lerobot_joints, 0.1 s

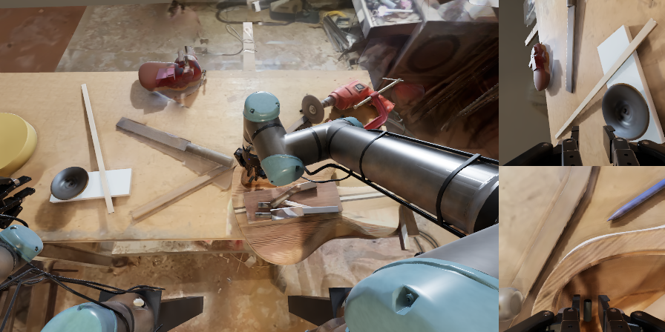R joints 108 -78 120 -130 -88 -129, 403 -28 42, -5 2 -100, -55 -84 1, 23. L joints 135 -91 149 -185 -134 -48, 320 552 166, 80 -18 -57, -56 13 -82, 30. Camera 77 1 757, 45 -2 -90, -1 -100 1
{"right_j1.pos": 108.0, "right_j2.pos": -77.5, "right_j3.pos": 120.1, "right_j4.pos": -130.5, "right_j5.pos": -87.6, "right_j6.pos": -128.9, "right_grip.pos": 26, "left_j1.pos": 134.7, "left_j2.pos": -91.0, "left_j3.pos": 148.8, "left_j4.pos": -185.4, "left_j5.pos": -134.0, "left_j6.pos": -47.7, "left_grip.pos": 34}

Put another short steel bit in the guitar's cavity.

{"right_j1.pos": 106.2, "right_j2.pos": -84.0, "right_j3.pos": 114.9, "right_j4.pos": -118.9, "right_j5.pos": -87.7, "right_j6.pos": -130.7, "right_grip.pos": 26, "left_j1.pos": 134.7, "left_j2.pos": -91.0, "left_j3.pos": 148.8, "left_j4.pos": -185.4, "left_j5.pos": -134.0, "left_j6.pos": -47.7, "left_grip.pos": 34}
